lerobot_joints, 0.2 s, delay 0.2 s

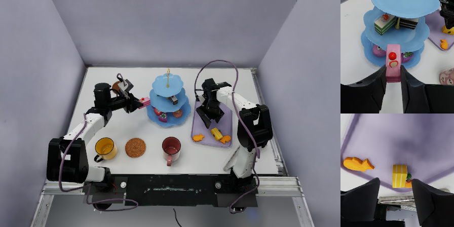R joints 18 108 82 -63 -1 -14, 302 -215 65, 0 2 -100, 52 -86 -2, 59. L joints -3 80 46 8 50 10, 355 156 176, 53 -80 -28, -79 -59 17, 23. Camera -165 19 933, 52 -1 -86, 0 -100 2
{"right_j1.pos": 17.8, "right_j2.pos": 108.3, "right_j3.pos": 81.5, "right_j4.pos": -62.9, "right_j5.pos": -1.4, "right_j6.pos": -13.5, "right_grip.pos": 64, "left_j1.pos": -3.5, "left_j2.pos": 79.7, "left_j3.pos": 46.1, "left_j4.pos": 7.7, "left_j5.pos": 49.9, "left_j6.pos": 9.9, "left_grip.pos": 25}

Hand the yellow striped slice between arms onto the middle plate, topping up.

{"right_j1.pos": 17.6, "right_j2.pos": 109.3, "right_j3.pos": 80.1, "right_j4.pos": -61.7, "right_j5.pos": -0.5, "right_j6.pos": -15.3, "right_grip.pos": 65, "left_j1.pos": -0.1, "left_j2.pos": 84.6, "left_j3.pos": 48.1, "left_j4.pos": 8.3, "left_j5.pos": 60.5, "left_j6.pos": 23.4, "left_grip.pos": 0}
